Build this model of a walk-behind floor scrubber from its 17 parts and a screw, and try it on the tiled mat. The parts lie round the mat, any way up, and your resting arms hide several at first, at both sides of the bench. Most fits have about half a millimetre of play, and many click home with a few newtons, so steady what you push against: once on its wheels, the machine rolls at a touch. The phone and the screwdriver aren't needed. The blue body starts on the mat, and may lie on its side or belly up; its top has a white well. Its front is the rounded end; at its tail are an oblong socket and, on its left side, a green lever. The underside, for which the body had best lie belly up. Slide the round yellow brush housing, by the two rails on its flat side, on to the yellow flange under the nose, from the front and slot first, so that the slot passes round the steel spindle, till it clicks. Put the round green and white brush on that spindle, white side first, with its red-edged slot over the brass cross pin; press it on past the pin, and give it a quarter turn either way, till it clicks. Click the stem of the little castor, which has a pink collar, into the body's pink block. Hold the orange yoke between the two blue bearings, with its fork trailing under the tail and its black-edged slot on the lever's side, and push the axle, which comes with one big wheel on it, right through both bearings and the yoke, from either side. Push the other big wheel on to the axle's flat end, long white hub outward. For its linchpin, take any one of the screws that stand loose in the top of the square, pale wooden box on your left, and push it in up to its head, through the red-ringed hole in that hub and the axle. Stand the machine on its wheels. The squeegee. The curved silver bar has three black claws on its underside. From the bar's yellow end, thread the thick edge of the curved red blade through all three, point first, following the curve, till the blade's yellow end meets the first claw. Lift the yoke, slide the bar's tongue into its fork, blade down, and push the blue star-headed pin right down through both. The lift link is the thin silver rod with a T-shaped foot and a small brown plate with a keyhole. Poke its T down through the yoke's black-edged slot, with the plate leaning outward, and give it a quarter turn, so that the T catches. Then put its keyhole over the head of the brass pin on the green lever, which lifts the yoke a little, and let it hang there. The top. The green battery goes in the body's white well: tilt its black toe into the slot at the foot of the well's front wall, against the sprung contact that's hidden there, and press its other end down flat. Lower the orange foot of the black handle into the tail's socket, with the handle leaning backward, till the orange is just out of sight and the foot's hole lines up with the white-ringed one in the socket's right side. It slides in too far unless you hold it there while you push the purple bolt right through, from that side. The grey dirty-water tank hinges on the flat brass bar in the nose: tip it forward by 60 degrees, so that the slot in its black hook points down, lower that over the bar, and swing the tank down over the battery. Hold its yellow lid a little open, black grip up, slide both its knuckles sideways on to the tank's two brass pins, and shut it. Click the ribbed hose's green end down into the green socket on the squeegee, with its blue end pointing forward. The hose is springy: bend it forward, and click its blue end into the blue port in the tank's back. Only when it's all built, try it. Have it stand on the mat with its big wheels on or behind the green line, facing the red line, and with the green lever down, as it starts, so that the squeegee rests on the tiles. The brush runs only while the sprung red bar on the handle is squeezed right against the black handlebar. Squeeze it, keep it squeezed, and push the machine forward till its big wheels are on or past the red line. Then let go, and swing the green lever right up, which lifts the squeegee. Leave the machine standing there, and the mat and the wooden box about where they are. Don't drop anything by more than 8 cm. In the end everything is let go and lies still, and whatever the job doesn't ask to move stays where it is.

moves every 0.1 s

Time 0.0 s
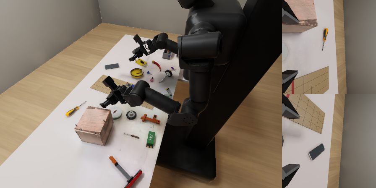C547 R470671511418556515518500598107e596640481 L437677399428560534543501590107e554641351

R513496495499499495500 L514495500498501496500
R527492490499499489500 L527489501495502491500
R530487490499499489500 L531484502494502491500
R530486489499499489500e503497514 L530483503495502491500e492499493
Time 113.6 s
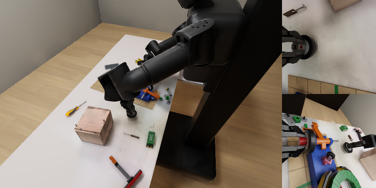C547 R514697453503561421421550536023e583624520 L481702393524596488545500589024e482593344

L497476502
L498492502
hold
hold
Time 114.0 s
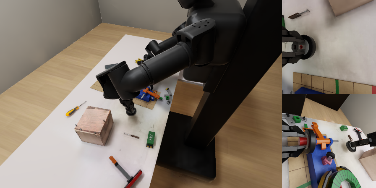C547 R514697453503561421421550536023e583624520 L480698394523597488545500589024e482591341

hold
L502500502506505503490
L503500504513509505490
L505499505515510505490
L505500505515511505490
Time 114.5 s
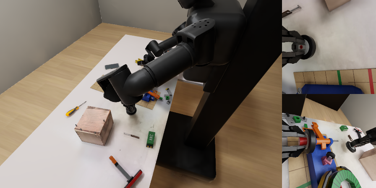C547 R514697453503561421421550536023e583624520 L481698395516599503557488582024e484589335

L506500505515511505490
L506500505515511505490
L506500505515511505490
L506500505514510505490
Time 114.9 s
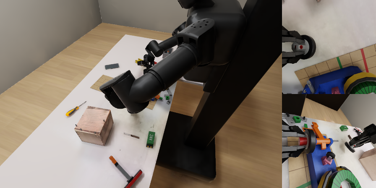C547 R514697453503561421421550536023e583624520 L482698398510597523571477567024e489588326

L507500504514510504490
L508501504515511504490
L507501503515511505490
L508501502514511505490
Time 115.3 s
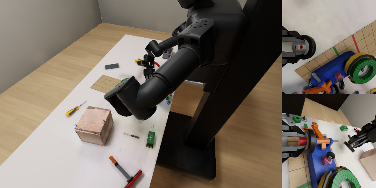C547 R514697453503561421421550536023e583624520 L484698400508590543583470547024e494588319

L508501502514511504490
L508501503514511504490
L506502502514510505490
L507503502514510505490e513510492
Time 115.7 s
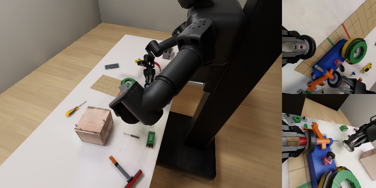C547 R514697453503561421421550536023e583624520 L486697403510579561591469525024e498590315

L507503501514511505490e511511494
L506502502514510504490
L506502502514510505490
L507503502514511505490
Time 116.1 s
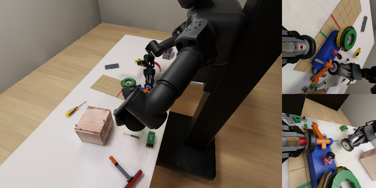C547 R514697453503561421421550536023e583624520 L488696405515565575596473504024e501594315

L508504501514511504490
L507504502514511505490
L506503502514511505490
L506503502514511505490
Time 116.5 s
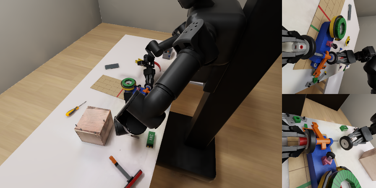C547 R514697453503561421421550536023e583624520 L490696406525548584597482482024e501603320

L506504502514511506490
L507504503514511505490
L506504503513511505490
L505504503513510506490
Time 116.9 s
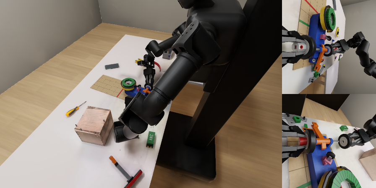C547 R514697453503561421421550536023e583624520 L492696408536532588593496463024e503615330

L505503505509506503490
L506505507503502501490
L505502507
L504500506501501501490
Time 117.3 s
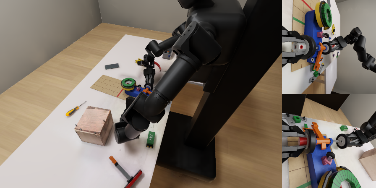C547 R514697453503561421421550536023e583624520 L494697410539528588592500460024e505621336

L505500506502502500490
L504500507
L504501506
L503501502
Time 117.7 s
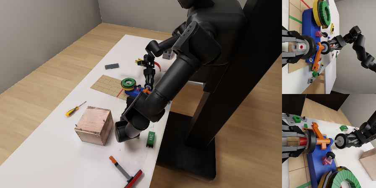C547 R514697453503561421421550536023e583624520 L495697412540526588591501459024e506622338

L503500501
L502500500
hold
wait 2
L500502499
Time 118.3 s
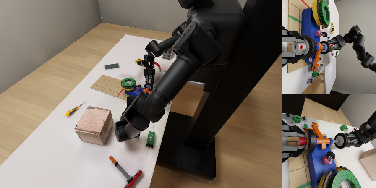C547 R514697453503561421421550536023e583624520 L495697412540526588591501459024e506622338

L500503499
L501501501
L502500503
L503500504
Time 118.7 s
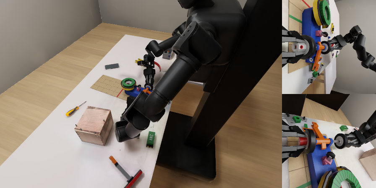C547 R514697453503561421421550536023e583624520 L495697413540526588591501459024e506622338

L503500504
L502500504
L502500504
L502500505
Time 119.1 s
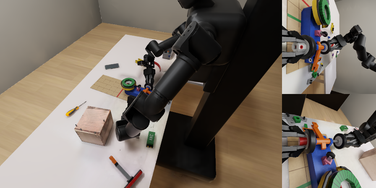C547 R514697453503561421421550536023e583624520 L496697414540526588591501459024e506622339

L503500505
L503500504
L503500505
L502500503
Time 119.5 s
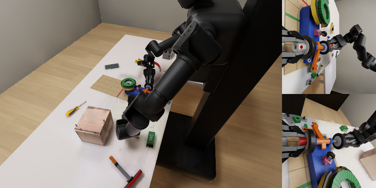C547 R514697453503561421421550536023e583624520 L496697416540526588591501459024e505622339

hold
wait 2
L503500505
L504500509
L505500510
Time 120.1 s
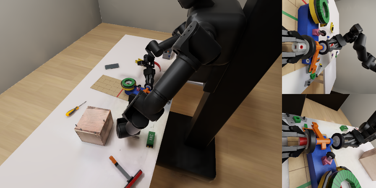C547 R514697453503561421421550536023e583624520 L498697418540526588591501459024e505622339

L505500509
L503500506
L503500505
L503500506
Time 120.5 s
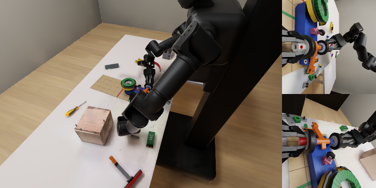C547 R514697453503561421421550536023e583624520 L499697421540526588591501459024e504621340

L503500507
L503500505
L502500504
L502500504
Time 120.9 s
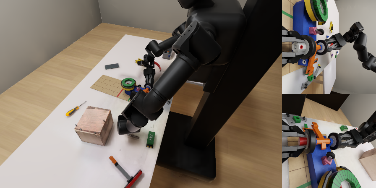C547 R514697453503561421421550536023e583624520 L499697422540526588591501459024e504621340

L502500504
L502500503
L501500502
hold
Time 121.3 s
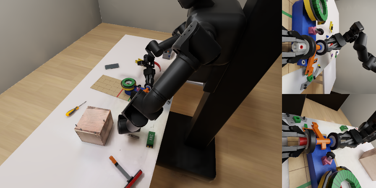C547 R514697453503561421421550536023e583624520 L500697423540526588591501459024e504621340

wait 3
L500500500
L500500500501501501514
L500500500501501501510
L500500500500500500508
hold
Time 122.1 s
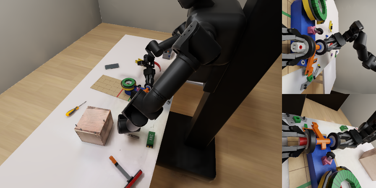C547 R514697453503561421421550536023e583624520 L500697424541526588591502458033e504622341

L500500498
L499500498
L496499491
L493497485
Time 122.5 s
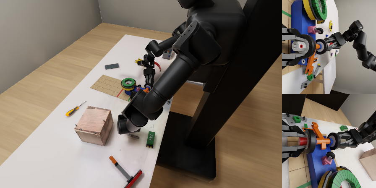C547 R514697453503561421421550536023e583624520 L500697422541526587590501457033e504621340

L490496483
L491495485
L492496487
L495497492
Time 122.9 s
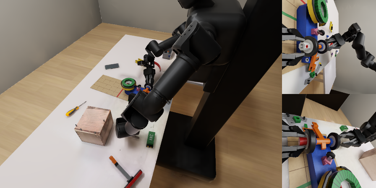C547 R514697453503561421421550536023e583624520 L497696416541526587590501457033e504620337

L495498494
L495497493
L495497492
L495497492
